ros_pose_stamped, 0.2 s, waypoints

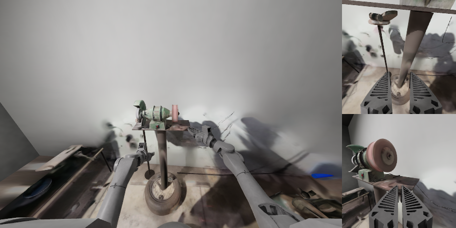R 617 -133 21, 85 51 -9, 51 -86 -4, 10. L 519 212 -161, 78 -6 -62, -3 -100 7, 66. Base. Camera -111 23 490, 91 1 -41, 0 -100 0
right_pose: {position: {x: 0.6170, y: -0.1329, z: 0.0211}, orientation: {x: -0.714, y: -0.183, z: -0.648, w: 0.192}}
right_gripper: {position: 0.0097}
left_pose: {position: {x: 0.5190, y: 0.2124, z: -0.1612}, orientation: {x: 0.901, y: 0.000, z: 0.432, w: 0.036}}
left_gripper: {position: 0.0657}
base: {forward: 0.0000, left: 0.0000, turn_left: 0.000}

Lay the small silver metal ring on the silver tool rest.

right_pose: {position: {x: 0.6062, y: -0.1041, z: 0.0290}, orientation: {x: -0.740, y: -0.137, z: -0.613, w: 0.240}}
right_gripper: {position: 0.0055}
left_pose: {position: {x: 0.5159, y: 0.2140, z: -0.1393}, orientation: {x: 0.878, y: -0.005, z: 0.474, w: 0.069}}
left_gripper: {position: 0.0288}
base: {forward: -0.0007, left: -0.0001, turn_left: 0.000}
